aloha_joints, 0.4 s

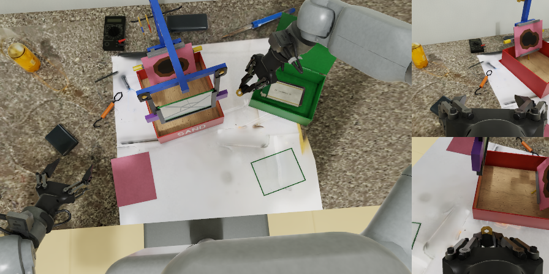R joints 44 51 -108 76 52 13 -59, 489 -133 130, -19 47 -86, 91 41 3, 21. L joints 116 -70 -72 -137 -24 34 32, 298 329 174, 79 -21 -58, -26 -97 1, 89. Camera 129 1 1044, 24 -2 -97, -7 -100 0
[2.018, -1.221, -1.254, -2.385, -0.411, 0.600, 0.553, 1.00, 0.764, 0.895, -1.882, 1.328, 0.900, 0.234, -1.037, 0.24]

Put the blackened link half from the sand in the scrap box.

[2.018, -1.221, -1.254, -2.385, -0.411, 0.600, 0.553, 1.00, 0.801, 0.839, -1.950, 1.351, 0.798, 0.180, -0.974, 0.00]
